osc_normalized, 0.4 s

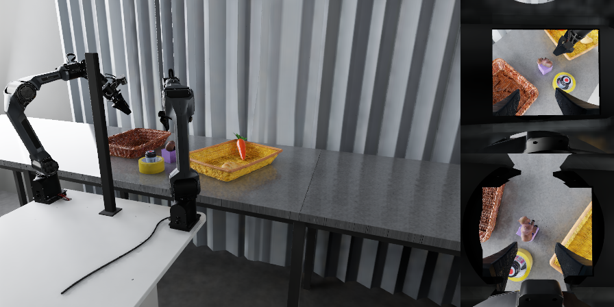R 353 -88 162, 39 17 -91, 14 -98 -13, 73. L 298 120 250, 47 -44 -77, -77 -64 -10, 71. Camera -857 -723 493, 91 29 -31, 31 -95 1

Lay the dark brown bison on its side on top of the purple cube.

[-0.003, -0.015, 0.023, 0.003, -0.006, 0.009, -0.48, 0.000, 0.000, 0.000, 0.000, 0.000, 0.000, -0.43]
